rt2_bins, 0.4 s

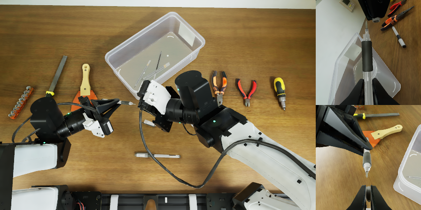R 255 32 169, 29 79 -54, 94 -33 1, 7. L 275 113 138, 52 -84 -15, -62 -25 -74, 9. Camera 39 -1 747, 36 -1 -93, 1 -100 1

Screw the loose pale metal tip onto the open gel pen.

0 128 128 128 128 128 128 255 128 128 128 128 128 128 255
